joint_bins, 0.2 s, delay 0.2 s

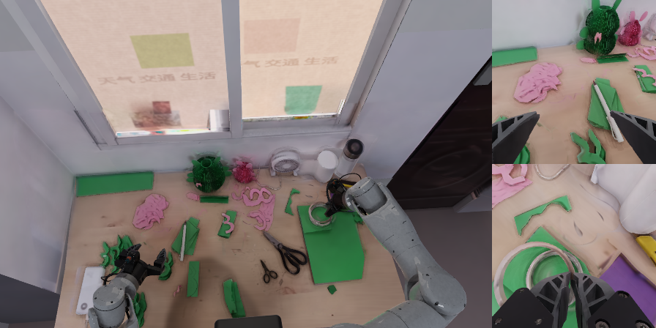R joints -30 -24 20 -84 47 48 36, 493 -329 76, 32 26 -91, 63 -78 0, 6. L joints 118 -77 -123 -132 0 50 -48, 357 304 119, 77 -23 -59, -27 -96 3, 79. Camera 20 5 1246, 50 -3 -87, -6 -100 0

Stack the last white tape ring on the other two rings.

126 127 127 130 128 125 127 0 128 128 128 128 128 128 128 255
